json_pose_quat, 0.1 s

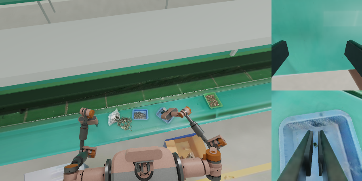R 535 -262 37, 48 33 -81, 57 -82 0, 6. L 446 409 87, -2 0 -100, -1 -100 0, 78. Camera -81 31 1386, 56 -3 -83, -9 -100 -2
{"right": {"position": [0.535, -0.262, 0.037], "rotation": [0.091, -0.909, -0.283, -0.292], "gripper": 0.006}, "left": {"position": [0.446, 0.409, 0.087], "rotation": [0.001, -1.000, 0.005, 0.011], "gripper": 0.078}}

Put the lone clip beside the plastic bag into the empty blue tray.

{"right": {"position": [0.536, -0.266, 0.032], "rotation": [0.088, -0.909, -0.284, -0.292], "gripper": 0.000}}
